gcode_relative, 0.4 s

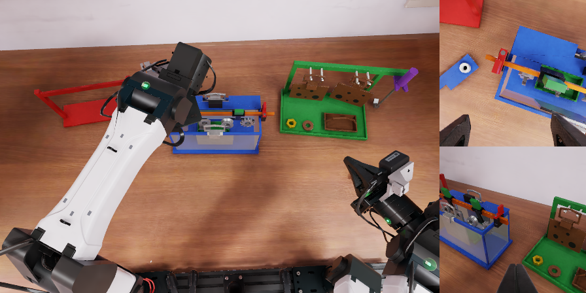R 233 -238 253, 85 48 -21, 49 -87 0, 0. L 368 123 232, 42 15 -90, 30 -95 -2, 58. Camera 72 27 797, 35 -1 -94, -4 -100 0

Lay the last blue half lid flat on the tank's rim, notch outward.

T2 G91 G1 X-20.3 Y43.5 Z-29.2 A-1.0 B1.8 C9.8 S57.8
